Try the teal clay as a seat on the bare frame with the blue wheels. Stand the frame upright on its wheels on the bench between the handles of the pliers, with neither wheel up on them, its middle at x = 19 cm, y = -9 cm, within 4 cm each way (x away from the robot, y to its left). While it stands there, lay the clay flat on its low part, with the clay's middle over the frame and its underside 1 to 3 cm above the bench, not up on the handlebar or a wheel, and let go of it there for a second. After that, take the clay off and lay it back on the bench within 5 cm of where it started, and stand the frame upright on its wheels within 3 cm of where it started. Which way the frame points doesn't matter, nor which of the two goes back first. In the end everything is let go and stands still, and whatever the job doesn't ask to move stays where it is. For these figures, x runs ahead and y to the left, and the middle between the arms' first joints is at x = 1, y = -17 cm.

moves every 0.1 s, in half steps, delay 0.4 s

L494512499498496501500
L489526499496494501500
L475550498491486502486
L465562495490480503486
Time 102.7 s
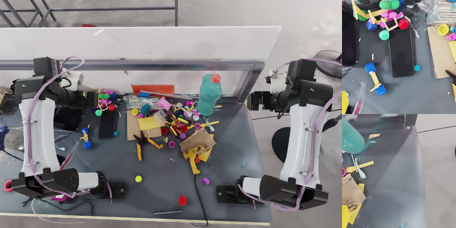C560 R585651350500589546600502497094 L412652354500590543600500498095

L461560496491478505493
L458558496494476505488
L455558498494476505488
L452566498492474506493
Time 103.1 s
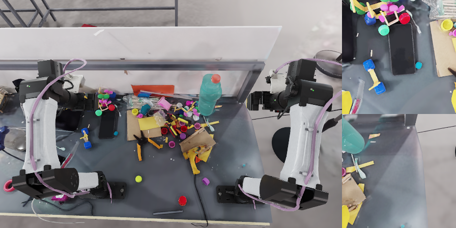C560 R585651350500589546600502497094 L411659353500592538600500501085

L464546501497480505500
L463550502494478505487
L458558503493476504487
L453574500487474503493
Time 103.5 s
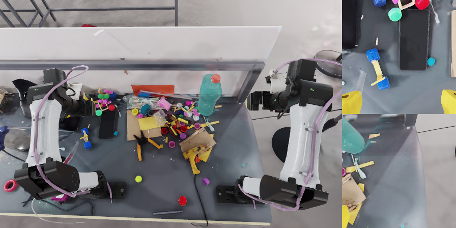C560 R585651350500589546600502497094 L405671352495595530599502512070

L463562499488478502500
L467552501491480502490
L470544501494482502490
L470544499491482502494
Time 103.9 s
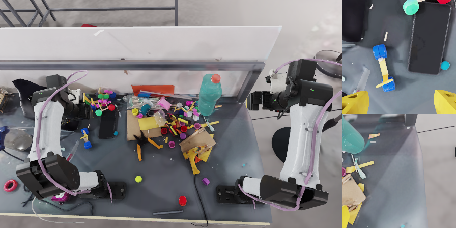C560 R585651350500589546600502497094 L400681351491596525598504521057

L473542496491484502500
L477534498493486501500
L481528495494488502500
L486518496496492501500
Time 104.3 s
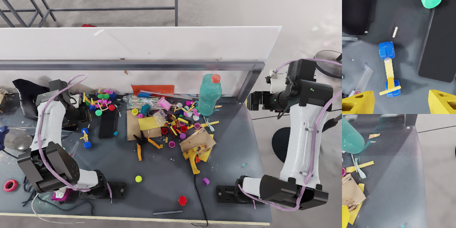C560 R585651350500589546600502497094 L396690351489598519595506529047

L489516493496492501500
L489516493494492499500
L488522492493490501500
L487524490492490499500
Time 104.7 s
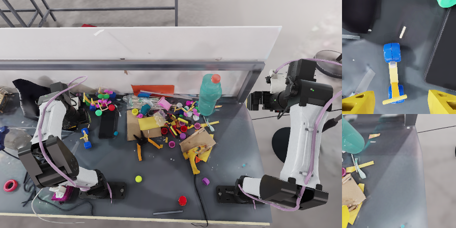C560 R585651350500589546600502497094 L393695352487598515594507534047

L488522489493492501500
L490514490494494499500
L494508492496494501500
L496506493496496501500
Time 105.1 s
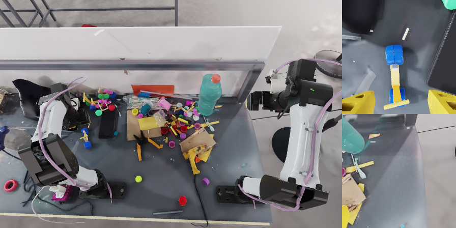C560 R585651350500589546600502497094 L392697352487598514593507536047

L496506493494496499500
L498506491494496499500
L498504491
L499502493
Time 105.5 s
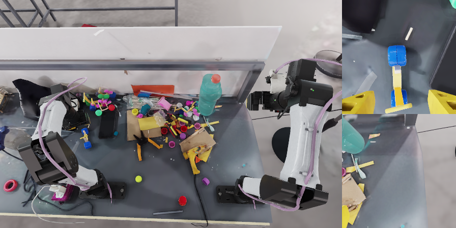C560 R585651350500589546600502497094 L391698352487598513592507538047

L499500493
L501500494
hold
hold
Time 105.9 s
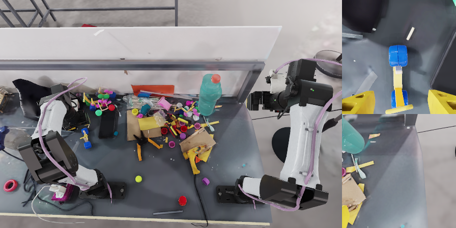C560 R585651350500589546600502497094 L390699351486598512592508539047

hold
hold
hold
L497510505
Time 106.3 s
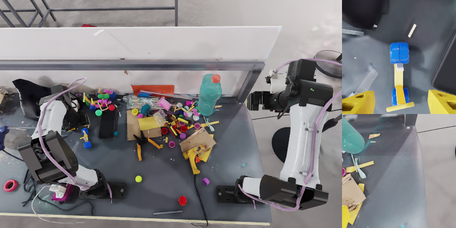C560 R585651350500589546600502497094 L390699350487599511592508539047

L494520508
L487546516
L482564522
L483560524
L486552524507504502500
L488540523508506504500
L490538519508506504500
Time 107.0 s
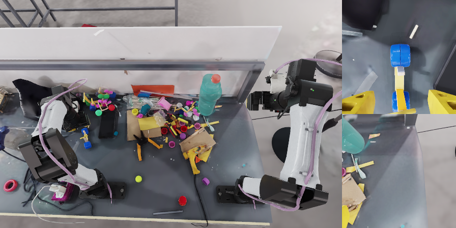C560 R585651350500589546600502497094 L390703351487599509591508540047

L491534518507506502500
L491528515506504501500
L495522512504504502500
L496520511504504502500
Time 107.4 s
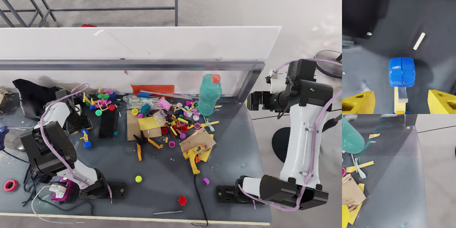C560 R585651350500589546600502497094 L388712352487599508591508540047

L501520507503506500500
L499520506503506500500
L499522506503506500500
L501518504
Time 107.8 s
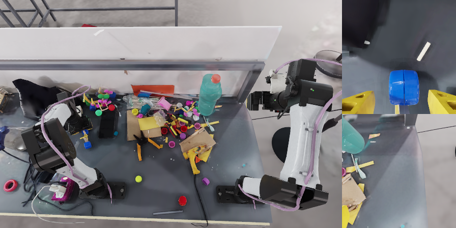C560 R585651350500589546600502497094 L387716353487599509591508541047

L501512504
L499506506
L499504506503504500495
L501504504503504500495
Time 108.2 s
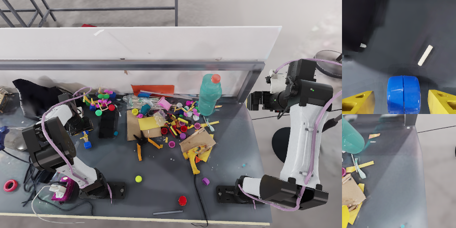C560 R585651350500589546600502497094 L387719353487599510591509540047

L503504503502504499494
L503504500502504499494
L503502503502502499494
L503500500500500500494
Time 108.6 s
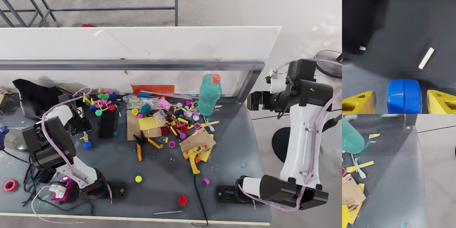C560 R585651350500589546600502497094 L386719354486598510591509540043

L501500502500500500494
L501500502500500500494
L501500502500500500494
L501500502500500500494
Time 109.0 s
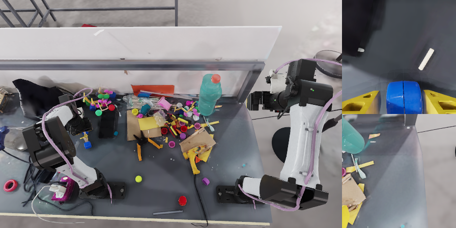C560 R585651350500589546600502497094 L386720354486598511592509539035

L501500502500500500494
L501500502500500500495
L500500500500500500495
L500500500500500500507
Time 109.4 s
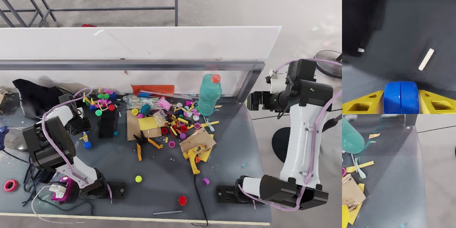C560 R585651350500589546600502497094 L386720354486598511592509539027

hold
hold
hold
L500486500
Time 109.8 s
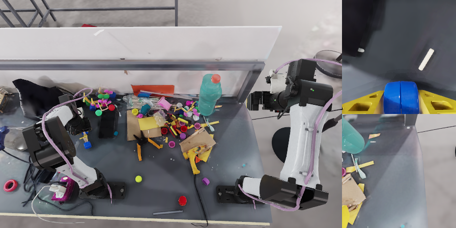C560 R585651350500589546600502497094 L386720354486598511592509539027

L500474500
L519444495500496500500
L538416492503492500500
L561420486504486502500
L577436478504480502500
L581462467500476500500
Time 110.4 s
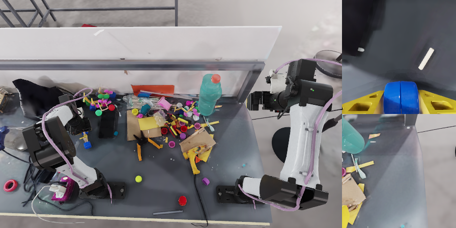C560 R585651350500589546600502497094 L386719353486599510592509539027

L554480466496476501500
L553488461496474501500
L559488462498472504500
L573486460501472504500
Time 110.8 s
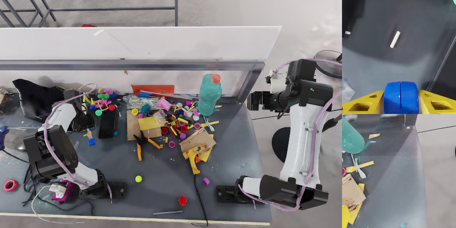C560 R585651350500589546600502497094 L397710354487598513591507541027

L553484470501476504500
L547486469501472504500
L553488467499470506500
L569488461499472506500
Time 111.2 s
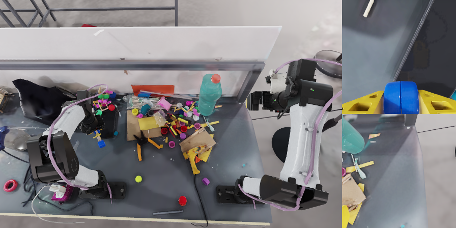C560 R585651350500589546600502497094 L408709350487599509588507547027

L550486466501476504500
L545486466502472506500
L549486465502470506500
L565486462501470507500
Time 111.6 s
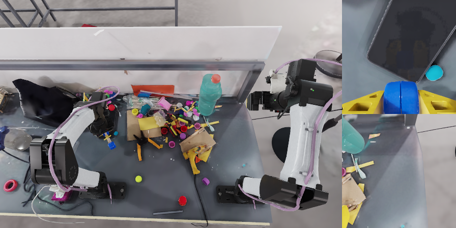C560 R585651350500589546600502497094 L420709347486599508584508554027

L544488469501474504500
L542486473502470506500
L549484475502470506500
L568484472501472507500
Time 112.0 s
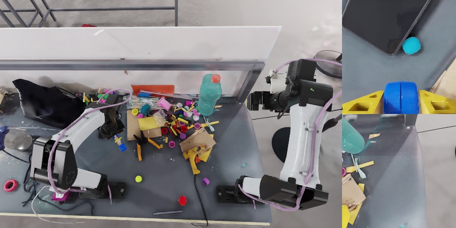C560 R585651350500589546600502497094 L431708343485599507580508560027

L548486479501476504500
L545486479501472504500
L551486474499470506500
L570486471499470506500
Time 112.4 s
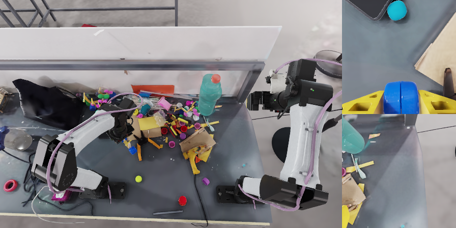C560 R585651350500589546600502497094 L442708339484599506574508567027

L551488476499476506500
L547494475498472504500
L550498469498472504500
L560502469498472504500
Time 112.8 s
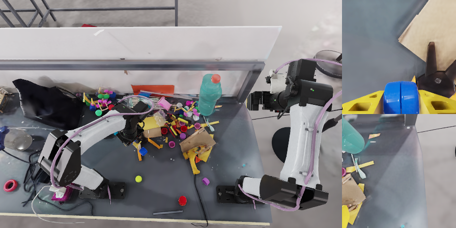C560 R585651350500589546600502497094 L453708336483598505568508573027

L545516473497478503500
L519526482497482503500
L501530489500486503500
L498530491500492503500
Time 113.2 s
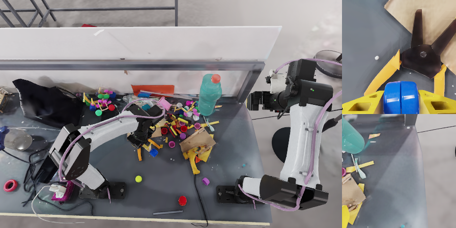C560 R585651350500589546600502497094 L463708333482598504561508579027

L494528492498494504500
L495524494
L494520492
L492516491
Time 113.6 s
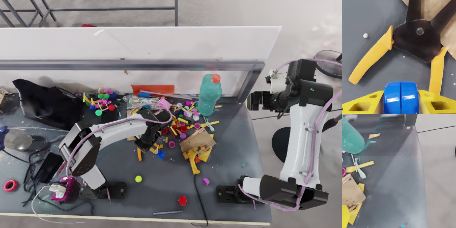C560 R585651350500589546600502497094 L468713331482598503556508582027

L492516491
L492516491
L491516489
L491512489
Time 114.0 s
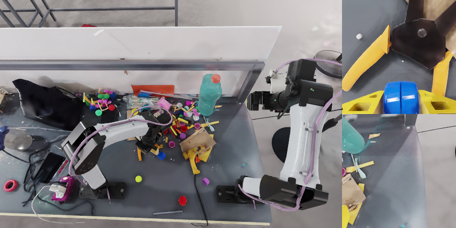C560 R585651350500589546600502497094 L469717332482598503555508583027

L491506489
L491502489
L488500489
L488500489
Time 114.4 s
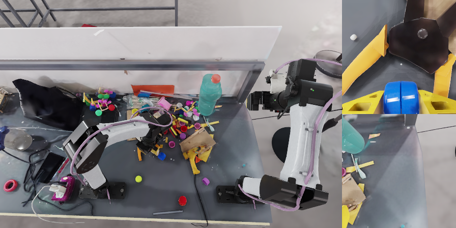C560 R585651350500589546600502497094 L469719332482598503555508583027

L488500489
L490500490
L491500492
L493498495
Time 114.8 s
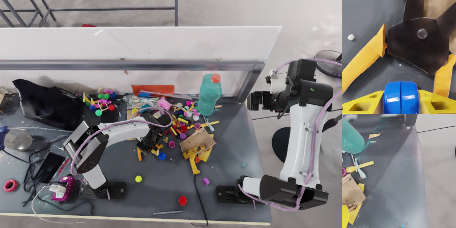C560 R585651350500589546600502497094 L469719332482598503555508583027

L497498497
hold
hold
L501498502502500499514
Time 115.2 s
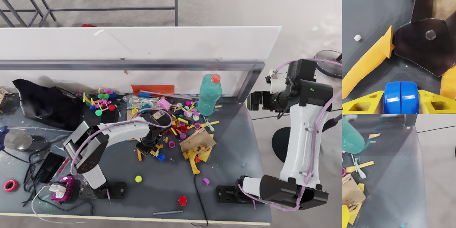C560 R585651350500589546600502497094 L468720331481598502554509584027

L501500502502500499512
L501500502502500499507
hold
hold
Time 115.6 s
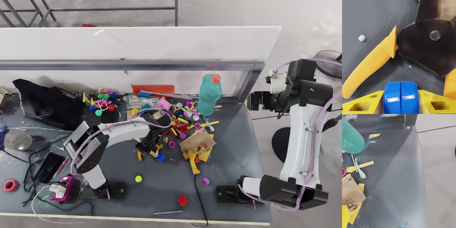C560 R585651350500589546600502497094 L468720330480598501554510583029

hold
L503488503
L504476505
L502444509
L501414514
L489408522501494492500
L471418521498488491500
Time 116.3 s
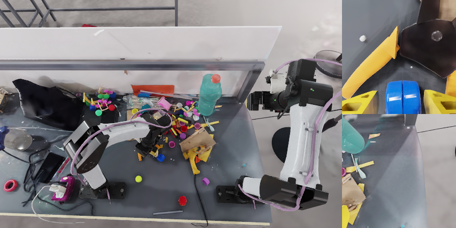C560 R585651350500589546600502497094 L467720330479598501554511583039

L445446522491476486500
L438464522489470480500
L436476529491468474500
L435486528493468469500
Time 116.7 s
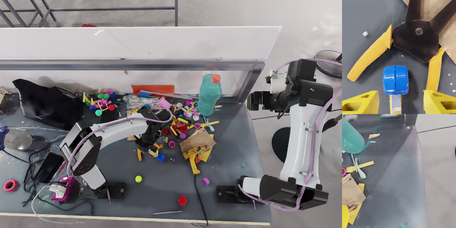C560 R585651350500589546600502497094 L468710332482598502553508585039

L435492528495468468500
L440494534498470466500
L443494541502470465495
L442494545506472464495
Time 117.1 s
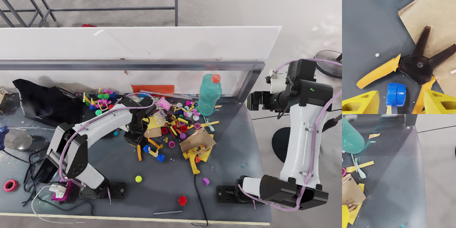C560 R585651350500589546600502497094 L457705338491599496535507593039

L443496547509472464500
L449498545512476467500
L468498537511484473500
L477502532510494481500
